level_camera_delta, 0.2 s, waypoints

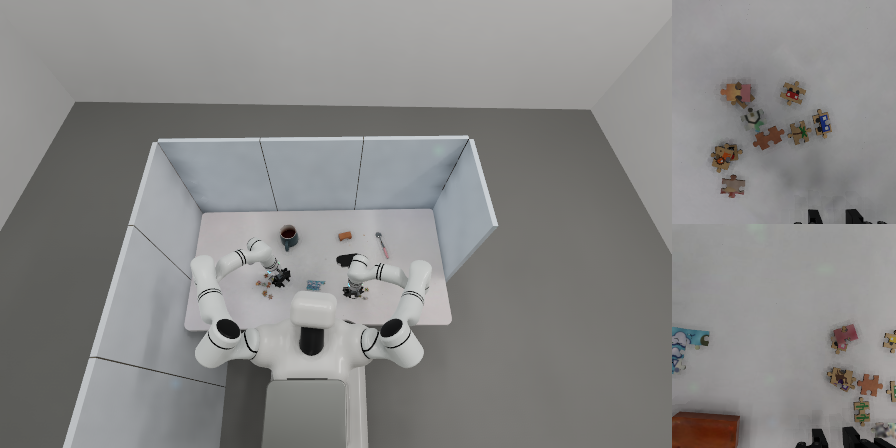R 101 1390 439, 0 100 0, 99 0 15, 19. L -197 1388 495, 19 98 -5, 64 -9 76, 25. Camera 1430, 2 87 50, 100 -2 0

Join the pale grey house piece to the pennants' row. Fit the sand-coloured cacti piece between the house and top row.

R536504493499499500501 L444502499501478514499
